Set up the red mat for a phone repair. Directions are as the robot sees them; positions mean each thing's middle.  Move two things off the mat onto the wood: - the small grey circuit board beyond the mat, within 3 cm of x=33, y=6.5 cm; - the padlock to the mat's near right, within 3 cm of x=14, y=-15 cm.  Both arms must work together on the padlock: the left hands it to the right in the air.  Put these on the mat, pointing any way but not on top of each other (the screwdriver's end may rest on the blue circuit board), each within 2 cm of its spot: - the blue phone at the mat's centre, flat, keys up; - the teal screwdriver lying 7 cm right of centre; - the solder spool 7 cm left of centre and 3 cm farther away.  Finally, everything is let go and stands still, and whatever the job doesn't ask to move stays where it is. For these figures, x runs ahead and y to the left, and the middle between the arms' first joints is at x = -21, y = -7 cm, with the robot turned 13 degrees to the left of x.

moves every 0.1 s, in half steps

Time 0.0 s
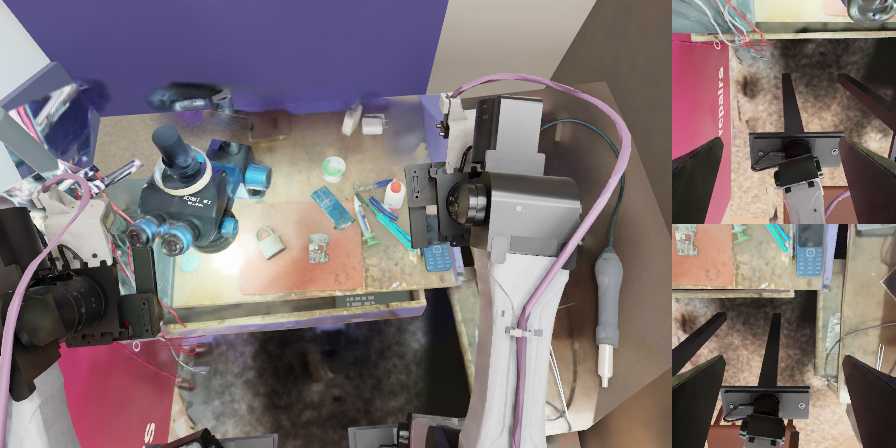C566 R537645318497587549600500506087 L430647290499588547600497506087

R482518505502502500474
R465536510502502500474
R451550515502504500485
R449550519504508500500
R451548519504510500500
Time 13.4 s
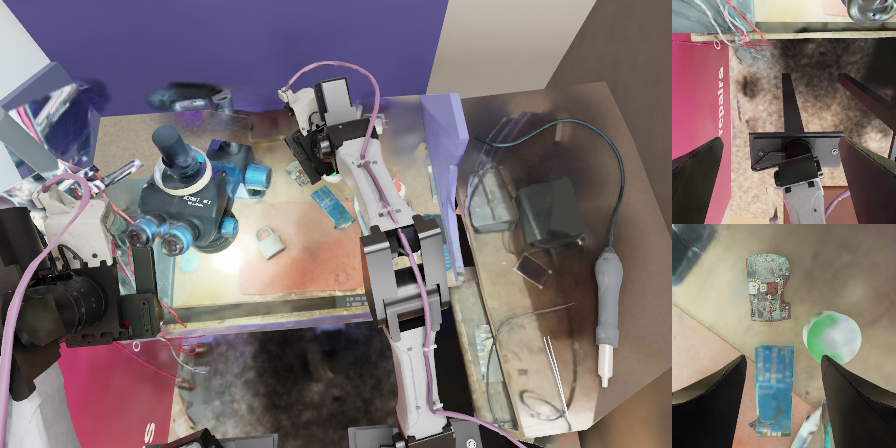C566 R489703377460580545579506561055 L430647290499588547600497506087

R559456459509504511500
R569450452509506511500
R558442471513504509500
R556444471514504507469
R556456461510502503469
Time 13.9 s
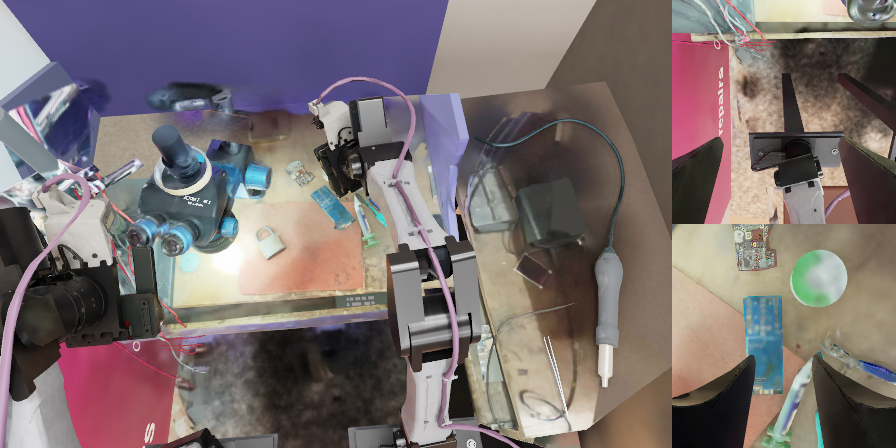C566 R500701367459578547581508558033 L430647290499588547600497506087

R567466450508504500482
R552464471510504501500
R552464471508502500500
R556468463508502498500
R569472450506504496500
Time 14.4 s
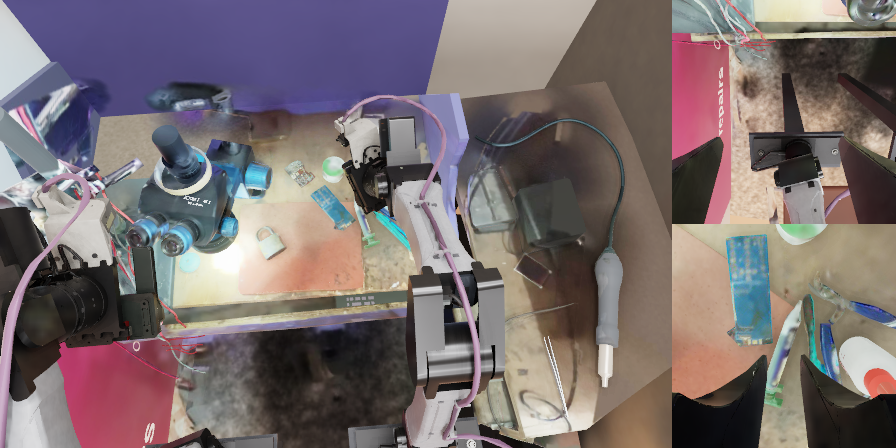C566 R512701358461579548583508555024 L430647290499588547600497506087

R552470465508502498500
R552472467508502498500
R557482459506502498500
R569488452506504496500
R548482471508502496500
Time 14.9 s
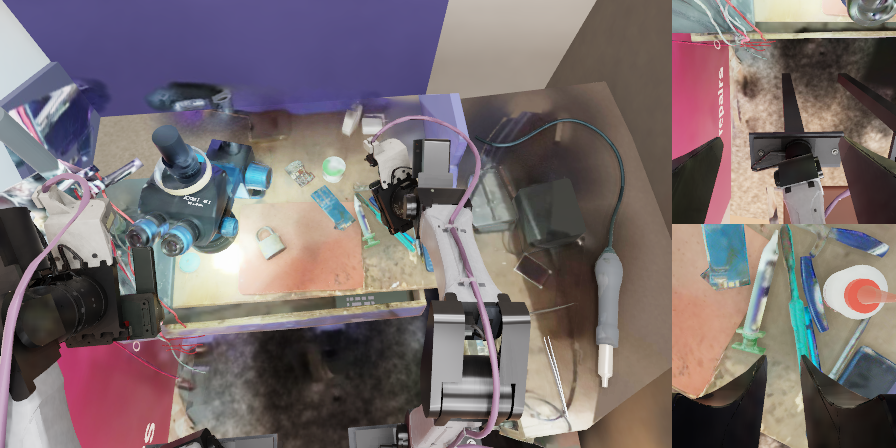C566 R523702349465580548585507552024 L430647290499588547600497506087

R531498484508500496500
R519512489506498498500
R519524485
R519520489
R516514493
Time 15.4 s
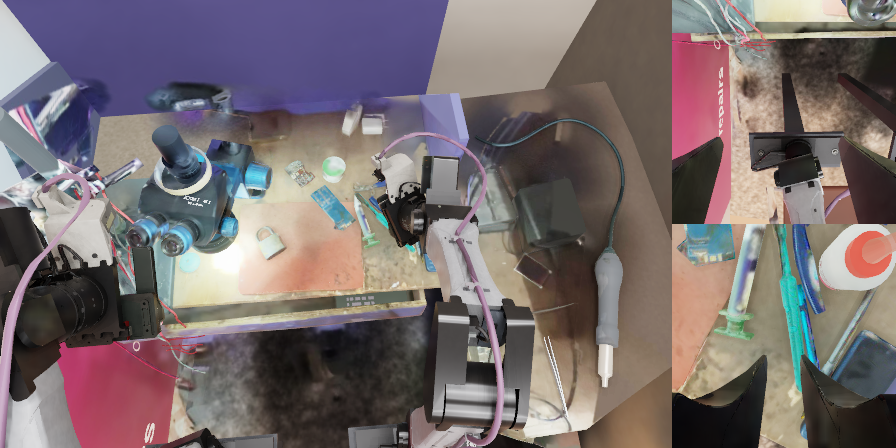C566 R527707345466580549585505552024 L430647290499588547600497506087

R514510495502500500500
R512508497
R510502499
R508508498
R506510502
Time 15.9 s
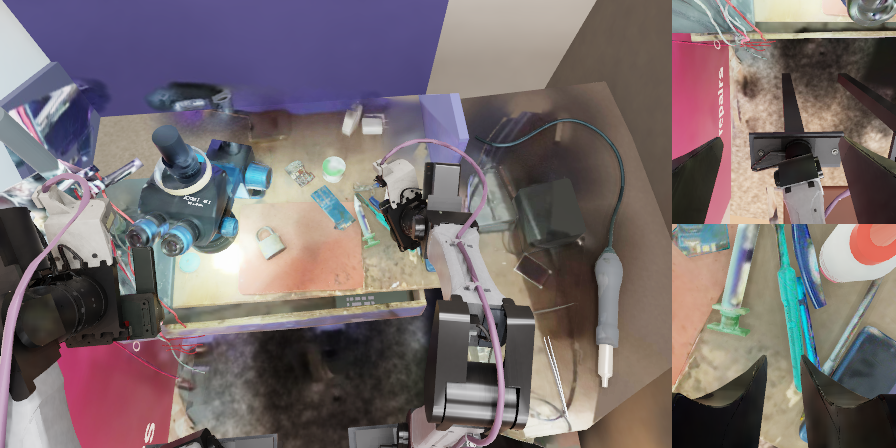C566 R528710344466580549585504552024 L430647290499588547600497506087

R506512502504500500500
R506516502
R504510500
R504506500
R506500500
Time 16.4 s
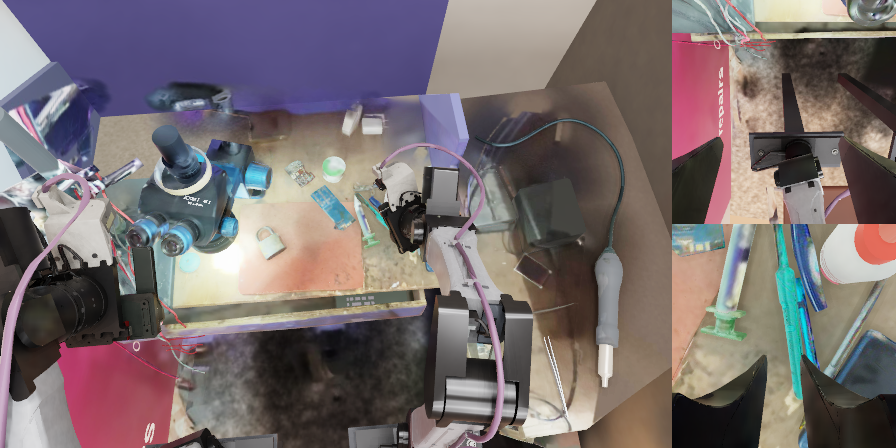C566 R528713344466580550585503552024 L430647290499588547600497506087

R504498502
R504498502
R506498502
R506498502
R504498502
R504498502
R506498502
R506498502
R504498502
R504498502
R504498502
R506498502
R506498500
R504498500
R504498502
R504498502
R504498500
R504498502
R504498500
R504498500
R504498500
R504498502
R504498502
R510510503
R514522503504500502500
R514530501
R510530497
R496502498502498500500
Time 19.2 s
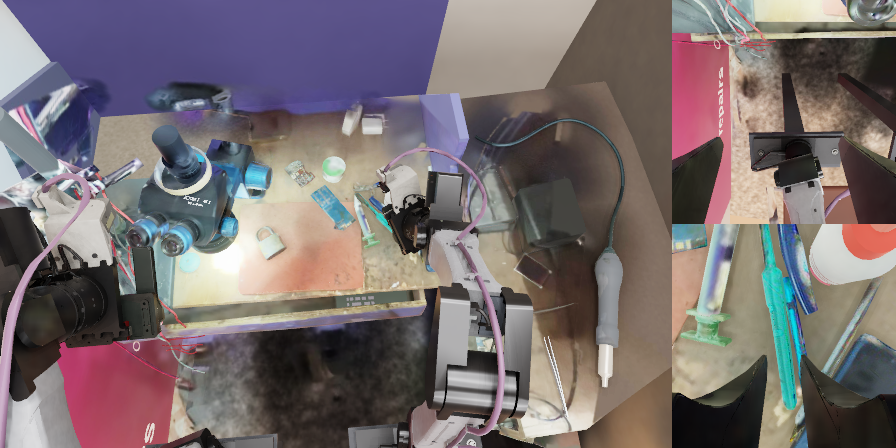C566 R529716346466578553585502552024 L430647290499588547600497506087

R488486493504500498500
R485486487
R485486483
R491494489500504500500
R496496498
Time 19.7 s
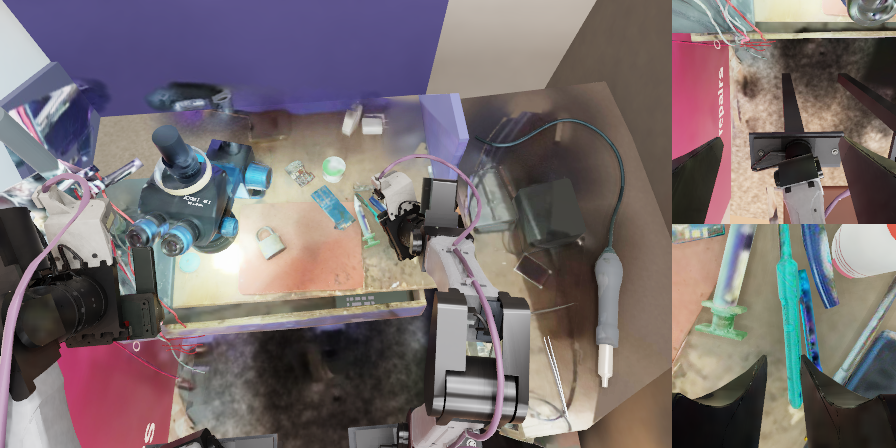C566 R527717343465578551584502554024 L430647290499588547600497506087

R500498502500506500500
R500504500
R500508498498504500500
R498510498
R498512496
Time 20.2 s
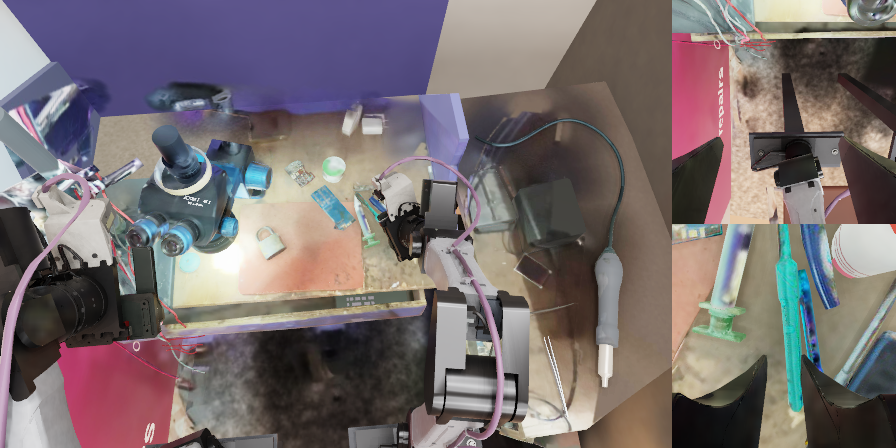C566 R527718343465578552585502553024 L430647290499588547600497506087

R500512498496502500500
R498510498496502500476
R498508498496502500476
R498508496496502500491
R498508496496502500493
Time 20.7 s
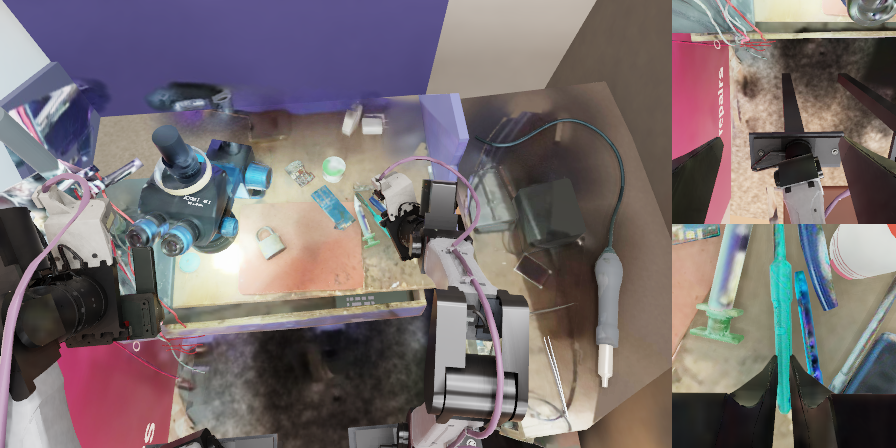C566 R528718343466578552585502553008 L430647290499588547600497506087

R498508496496502500493
R498508496496502500493
R498510496
R498508496496500500493
R498508496
R498508496
R498508496
R498508496
R498508496
R498508496
R498508496
R498508496
R500464506500502500493
R499418516506502498493
R499370522512504499493
R500330532520504497493
R502356538524504497493
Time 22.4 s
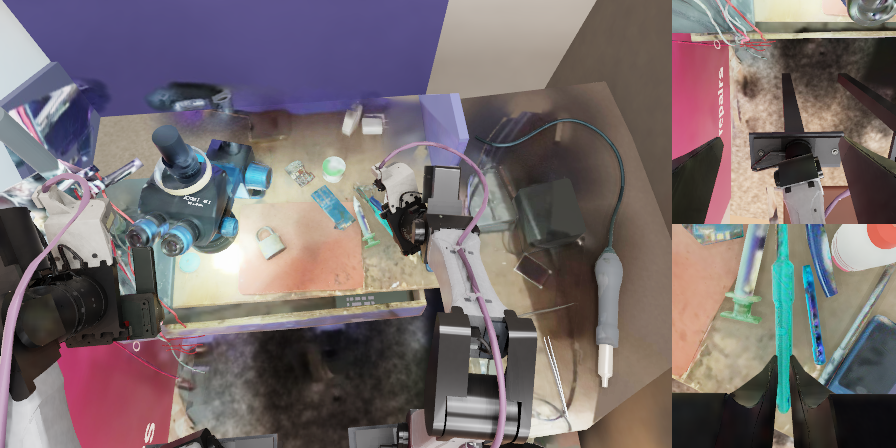C566 R527705342466580550585503553008 L430647290499588547600497506087

R479404517520512499493
R453454483508522500493
R444470467502526502493
R442476464504534504493
R442478470506540504493
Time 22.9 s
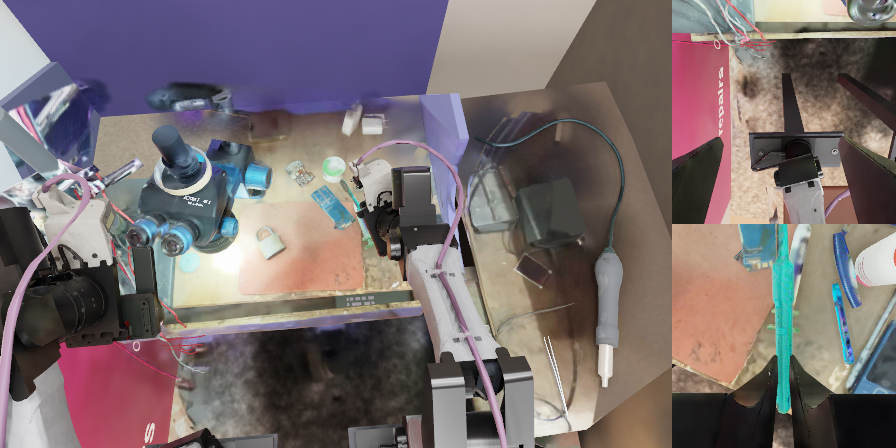C566 R517700339469578554588501548008 L430647290499588547600497506087

R442480470506542504493
R444488473504546504493
R445494477506548504493
R449496479506546504493
R473514488506538502493
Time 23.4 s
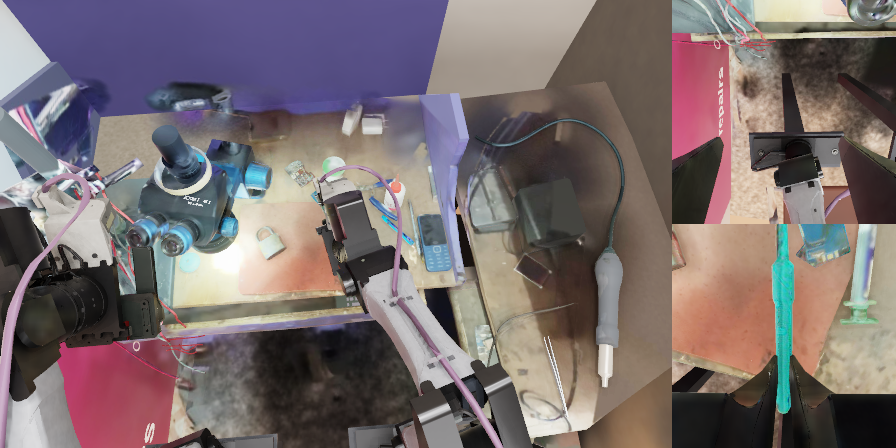C566 R500703330479579557595503532008 L430647290499588547600497506087

R494526500506530500493
R506538502502522498493
R506540498498516498493
R504530498498512498493
R502520502502510498493
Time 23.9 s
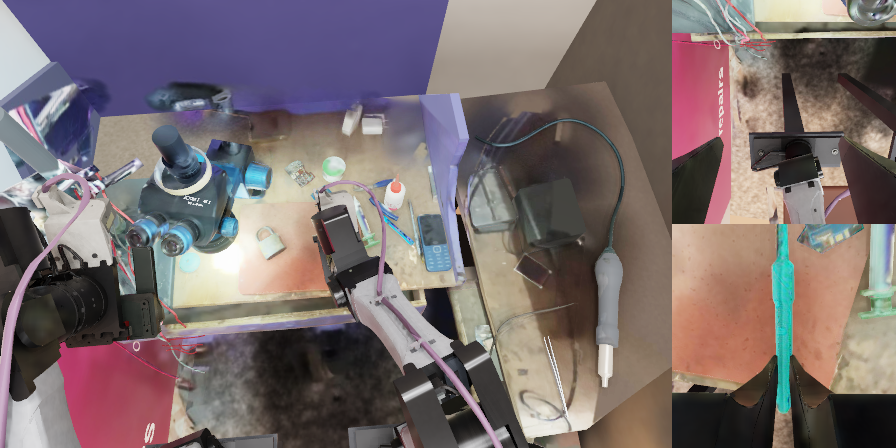C566 R499711329485580558598503521008 L430647290499588547600497506087

R502508504504508498493
R504506504504506498493
R504506506504504500493
R504508506
R504510504
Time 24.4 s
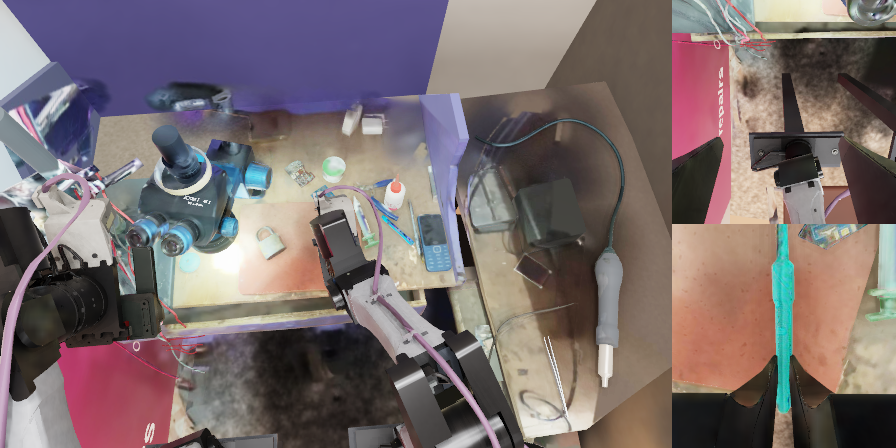C566 R498715329486580558598502520008 L430647290499588547600497506087

R504510504
R504506504
R504500504
R504496504
R504496504
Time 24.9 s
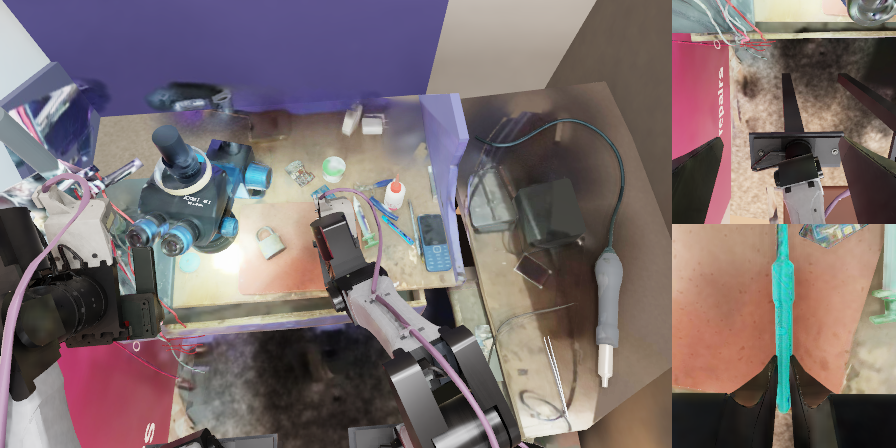C566 R498717329486580559598502520008 L430647290499588547600497506087

R504496504
R504496504
R506496504
R506496504
R504496502
R504496502
R504496504
R506496504
R504496504
R504496502
R506496502
R504496504
R504496504
R504496504
R504496504
R506496504
R504496502
R504496502
R504496502
R504496502
R504496502
R504496502
R502496502
R502496502
R500496502
R500496502
R502496502
R502498504500500498493
R500498504500500498518
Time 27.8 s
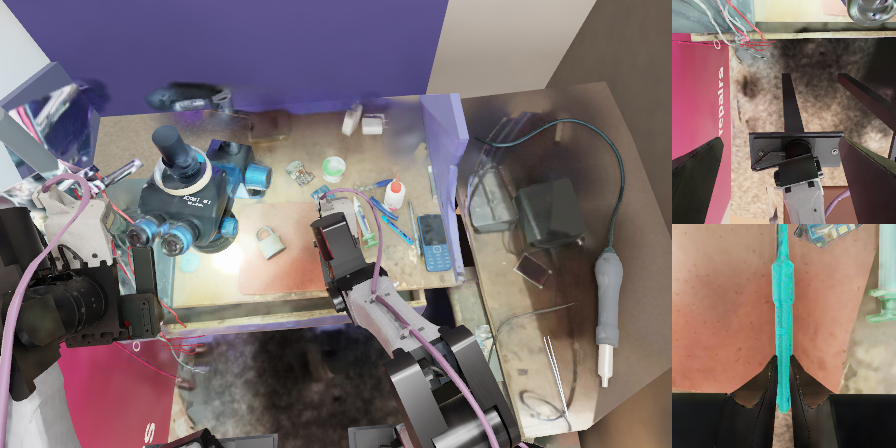C566 R499717329487579559598502519009 L430647290499588547600497506087

R500498504502500498518
R500498504500500500514
hold
R498498504
R498498502
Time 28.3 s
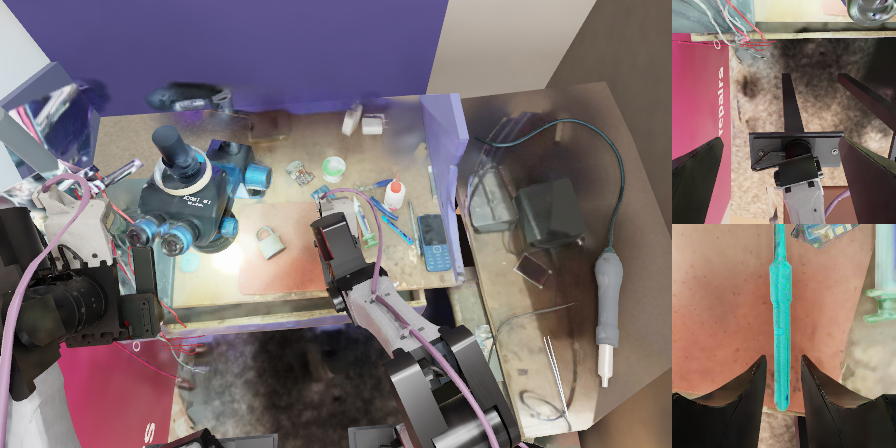C566 R499717329488579560598501518025 L430647290499588547600497506087

R498498502 L520520507508496502483
R498498502 L539542514514490507483
R498498502 L536536504510488505490
R498498502 L534536502510480505500
R498498502 L535542516516478507500
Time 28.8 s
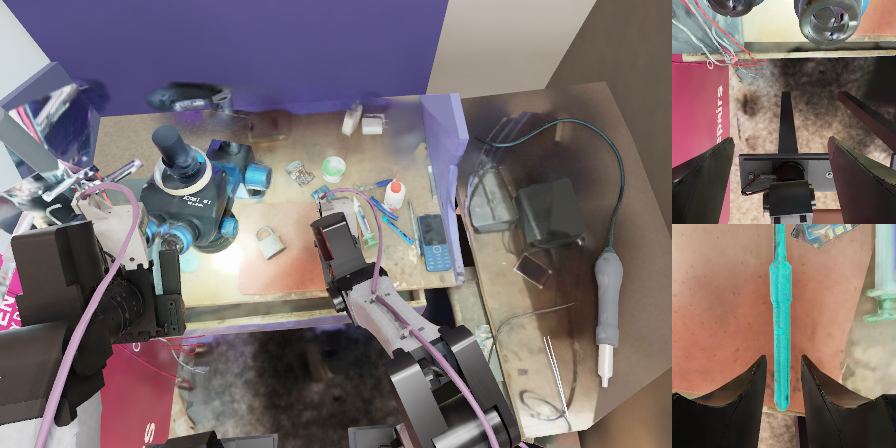C566 R499717329488579560598501518025 L436653294497584554600500505070

R496498502 L545556521516476507500
R496498502 L523540509510474507500
R496470506504498500500 L519540511512470507500
R493442510506498502500 L527544522517472509500
R489410521512498505500 L537554524521472509500
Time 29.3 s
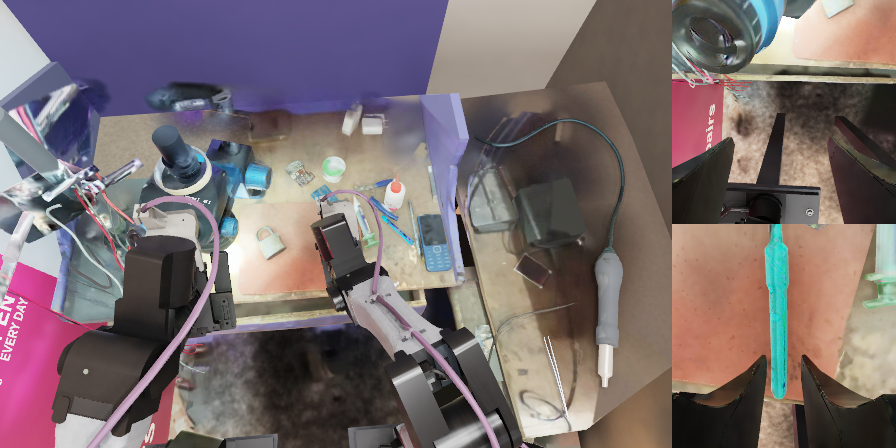C566 R500717327489582556598500518025 L448663299492578562599503510070

R484408533518498507500 L519538515516474507500
R488410537510502507500 L511538519518472507500
R496420530494504504500 L516542529521472509500
R496412538492506506500 L526556532519474511500
R492430540498506508500 L515546525515476509500
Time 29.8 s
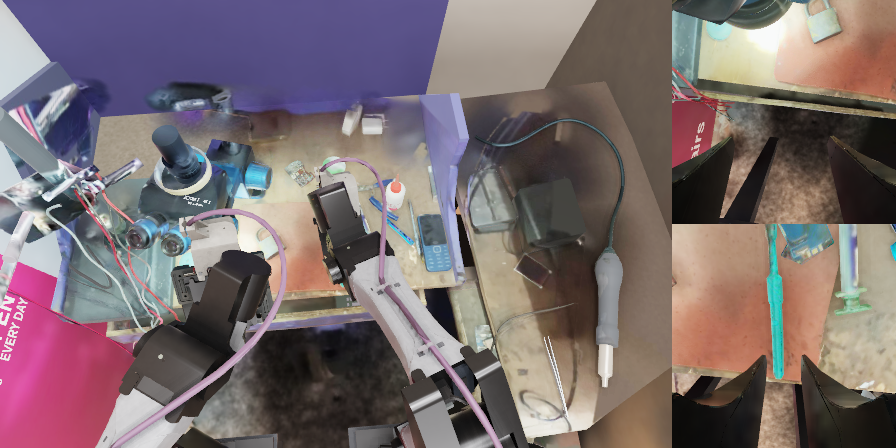C566 R500701331491583556599500516025 L457673304483570569598505519070

R492452536492508506540 L508548529515476511500
R496466532482510503540 L512550535519476511500
R495462542478512505530 L518564539517476511500
R494464540488510507508 L506552526513480511500
R494464540488510507500 L502550528515480511500
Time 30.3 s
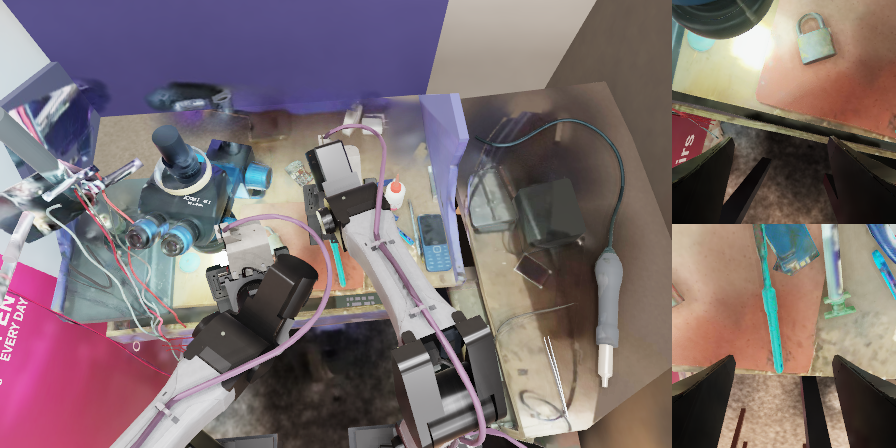C566 R501694338495590544600501508072 L463685312473562574595506529070

R494464534482510505500 L504552536519480511500
R495462544480512505500 L506566540517480513500
R494468538488510505500 L496558526511482513500
R494474536488510505500 L496554528513482513500
R494476530482510503500 L502554536517482511500
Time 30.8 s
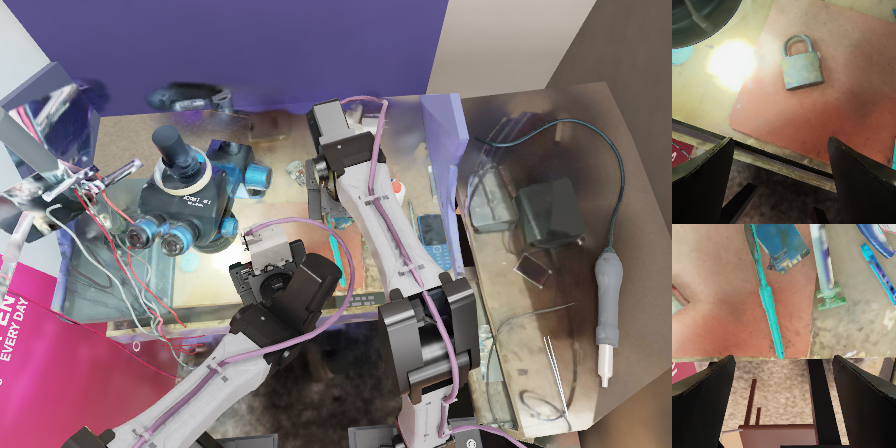C566 R501688343499596529600500501072 L467697321465553578592505538070

R494478538480512503500 L502566538517482511500
R492486532488510503500 L493550522511486513500
R490490525492508506500 L489542521511486511500
R493490516492506504500 L492534528513488509500
R493492516494504504500 L490538527511488511500
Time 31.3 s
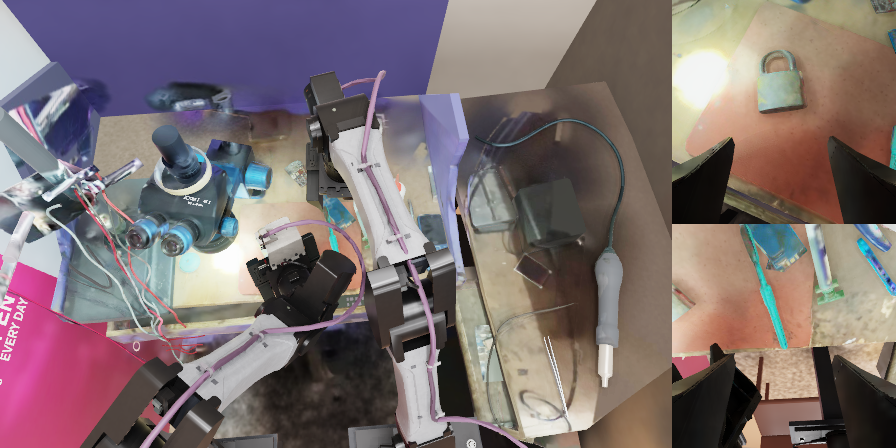C566 R501686347502598518600499496072 L470707330460544580590502544070

R493496514496504504500 L485536519507488512500
R495496512496504504500 L483530513505490512500
R495494510 L483518509503492510500
R496496508 L483514509503492510500
R496496504 L483510511504492508500
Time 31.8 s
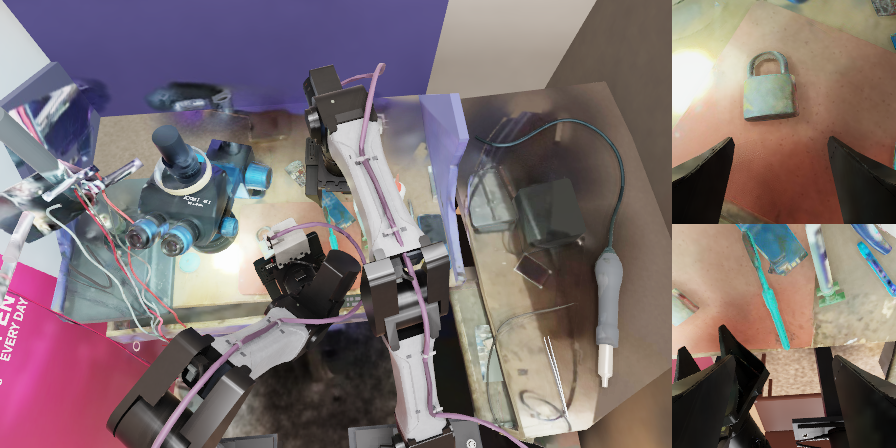C566 R500686349502599516600499495072 L471712333457540581588501547070

R496496504 L483512511504492508500
R496496504 L485508515504492506500
R496496504 L485506515506492506500
R498498504 L487504517506494506500
R498498504 L487500513504494506500
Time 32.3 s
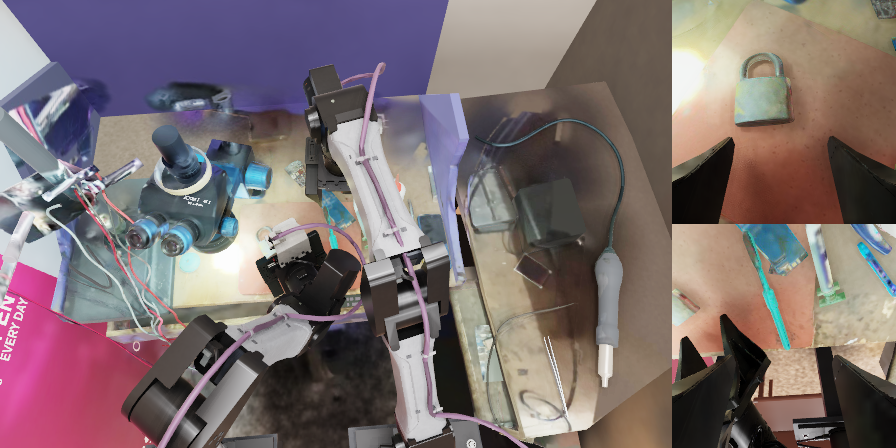C566 R500686349502599516600499494072 L471714335456538581588500548070

R496498502 L484500507502494508500
R496498502 L486496507502494506500
R496498502 L486496507502494506500
L486496507502494506500
L488496505502494506500
R498498504 L488496505502494506500
L488494507502494506500
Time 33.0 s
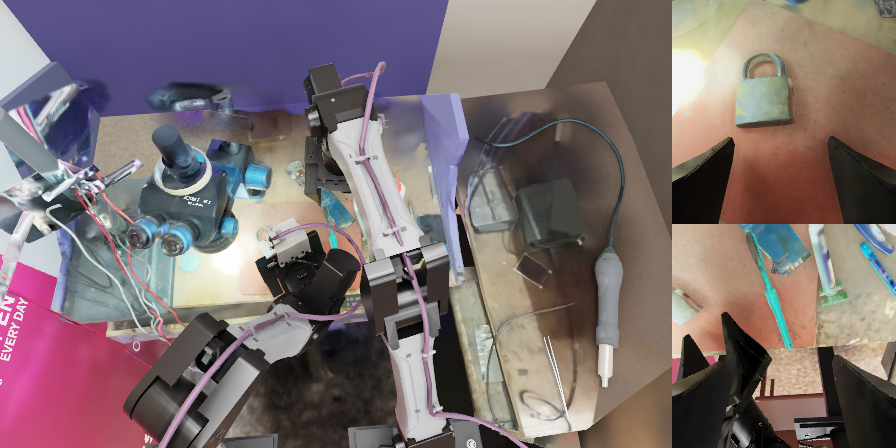C566 R500686349501599516600500494072 L470715335456538581588501548070

L488494507502494504500
L488494505502494504500
L488494507502494504500
L490494507502494504500
L490494507502494504500
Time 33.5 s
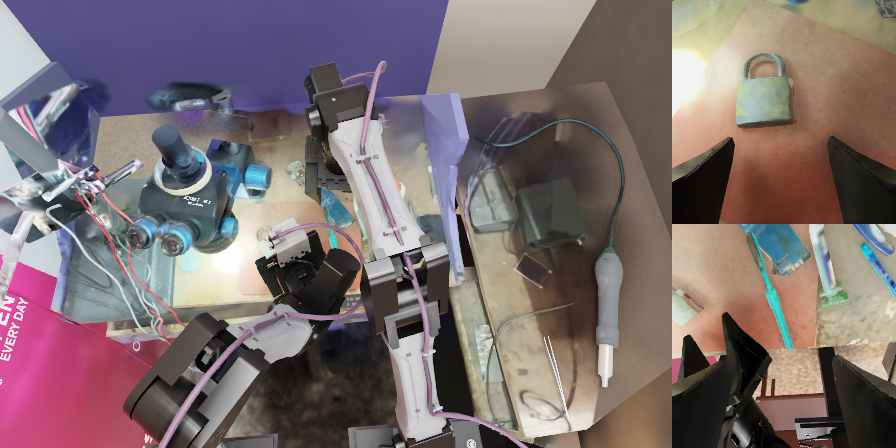C566 R500686349501599516600500494072 L470715335455538581588501548070

L490494507502494504500
L490494507504494504500
L490494507504494504500
L490494507504494504500
L490494507504494504500
L490494507502494504500
L490494507502494504500
L490494507504494504500
L490494507504494504500
L490494507504494504500
L490494507502496504500
L490494507502496504500
L471508514502494506500
L455522523502494508500
L447534519495496512500
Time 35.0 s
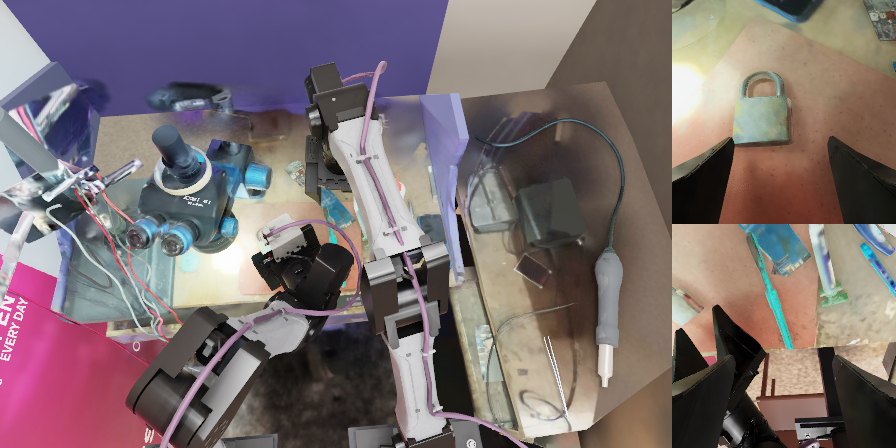C566 R500685349501599516600500494072 L467715339454535581586497550070

L449544507489500513500
L468532500489504511460
L480522495489504509460
L486516493492502508460
L486514493494500506460
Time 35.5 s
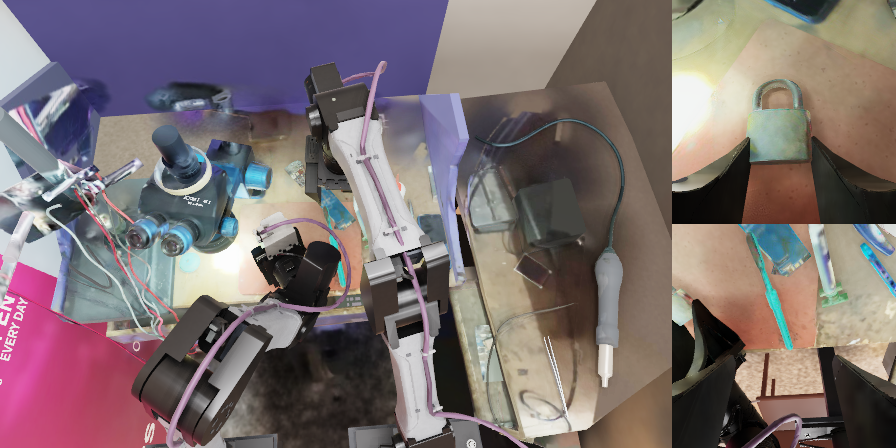C566 R500685349501599516600500494072 L464718340453535581587501550042

L486514493494500506460
L486514493494500506460
L502488498496500504490
L516462501500500502490
L530434508506498498490
